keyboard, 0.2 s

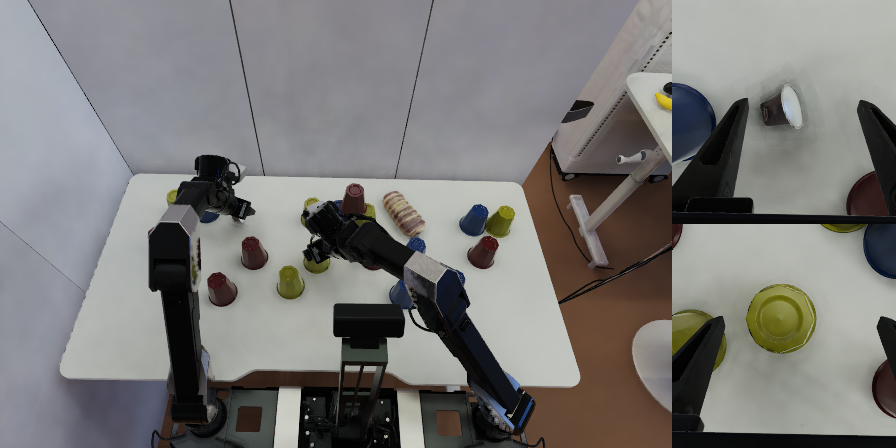R -15 863 513, -30 80 52, 85 -2 53, 97. L -240 898 642, 20 86 48, 92 0 -38, 72. Camera 962, 2 83 55, 100 -2 0

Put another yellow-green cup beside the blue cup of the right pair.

R> a5 f2 L> a5 f4
